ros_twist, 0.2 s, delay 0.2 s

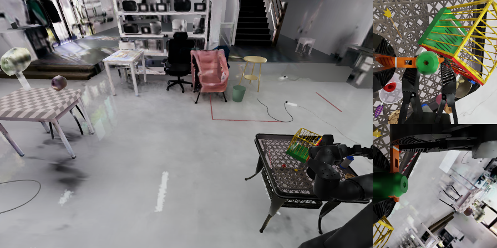R 395 67 205, 60 74 -30, 72 -33 61, 35. L 334 105 191, 39 -54 -75, -57 -78 26, 15. Camera -163 1197 1055, 77 -23 -59, -29 -96 0

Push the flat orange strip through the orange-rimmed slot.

right_twist: {linear: {x: -0.002, y: 0.002, z: 0.001}, angular: {x: 0.00, y: 0.00, z: 0.00}}
right_gripper: {position: 0.000}
left_twist: {linear: {x: 0.033, y: -0.016, z: 0.025}, angular: {x: 0.00, y: 0.00, z: 0.00}}
left_gripper: {position: 0.000}
